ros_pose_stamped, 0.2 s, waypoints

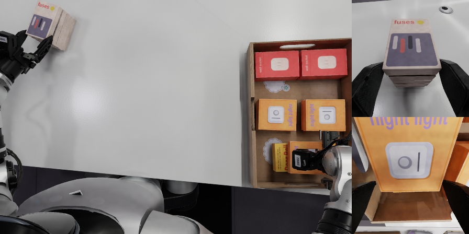R 107 -423 64, -1 -13 -99, 100 -2 -1, 77. L 386 216 83, 82 -31 -48, -33 -94 5, 57. Camera 147 -198 740, 7 13 -99, 1 -99 -13
right_pose: {position: {x: 0.1065, y: -0.4231, z: 0.0644}, orientation: {x: 0.714, y: 0.697, z: -0.048, w: 0.043}}
right_gripper: {position: 0.0767}
left_pose: {position: {x: 0.3863, y: 0.2162, z: 0.0827}, orientation: {x: 0.849, y: -0.131, z: 0.501, w: 0.105}}
left_gripper: {position: 0.0570}

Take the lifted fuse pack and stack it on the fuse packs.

right_pose: {position: {x: 0.1045, y: -0.4249, z: 0.0597}, orientation: {x: 0.715, y: 0.696, z: -0.055, w: 0.045}}
right_gripper: {position: 0.0778}
left_pose: {position: {x: 0.3859, y: 0.2150, z: 0.0789}, orientation: {x: 0.850, y: -0.134, z: 0.499, w: 0.103}}
left_gripper: {position: 0.0388}
